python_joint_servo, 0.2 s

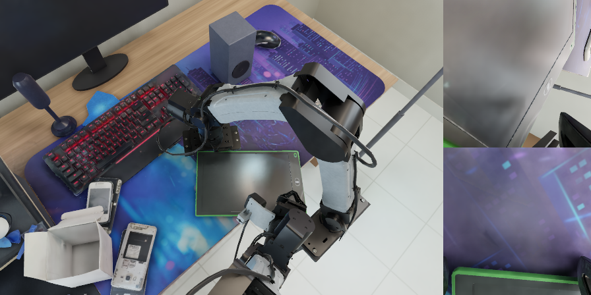R joints 18 112 72 -46 5 51, 347 -133 14, 9 -7 -99, -55 -83 1, 98. L joints -82 106 34 35 -13 -99, 98 -173 15, 33 -73 -60, 24 -54 80, 66. Camera 53 90 766, 33 -29 -90, -66 -75 0
right.servo_j([0.317, 1.961, 1.256, -0.805, 0.093, 0.897])
right.gripper.move(0.098)
left.servo_j([-1.426, 1.858, 0.589, 0.613, -0.224, -1.735])
left.gripper.move(0.066)

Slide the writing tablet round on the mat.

right.servo_j([0.355, 1.960, 1.262, -0.811, 0.072, 0.866])
left.servo_j([-1.430, 1.857, 0.629, 0.596, -0.228, -1.730])
